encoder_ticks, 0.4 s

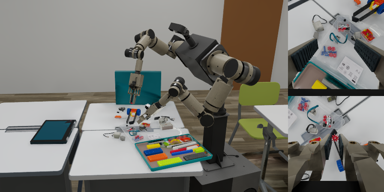R joints -107 -105 -54 60 -26 46 5, 477 -41 162, 27 23 -93, 63 -78 -1, 14. L joints -151 -100 115 -113 -22 98 22, 487 186 125, 35 -59 -73, -86 -51 0, 67. Camera 993 1618 833, -32 -88 -34, -94 34 0
833,858,1437,2734,1752,2571,2104,14,326,909,3353,759,1795,3162,2296,67

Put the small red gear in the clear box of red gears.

812,848,1429,2756,1732,2494,2119,11,326,909,3353,759,1795,3162,2296,66
